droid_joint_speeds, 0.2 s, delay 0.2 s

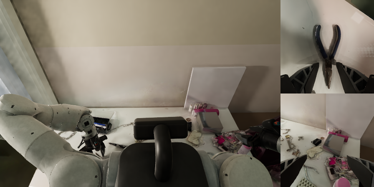R joints -145 -61 169 -130 36 44 62, 252 -405 245, 76 30 -58, 38 -93 1, 80. L joints 149 35 -108 -106 -8 -22 -45, 275 273 17, -25 -17 -95, -61 79 2, 34. Camera -191 43 876, 75 1 -67, -1 -100 -1

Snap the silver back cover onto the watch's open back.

[0.00, 0.00, 0.00, 0.00, 0.00, 0.00, 0.00, 0.00, -0.08, 0.01, -0.02, -0.05, 0.11, 0.06, 0.01, 0.45]
